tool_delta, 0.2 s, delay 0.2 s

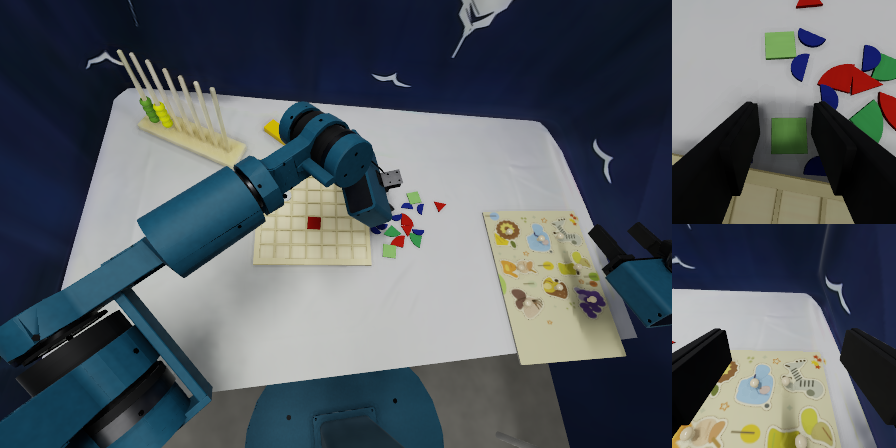R 541 455 189, -10 37 92, 99 1 10, 72. L 164 559 281, 56 82 11, 20 0 -98, 34. Camera 583, 11 92 37, 99 -12 0

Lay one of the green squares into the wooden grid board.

R500500500500500500500 L498503502501500499501
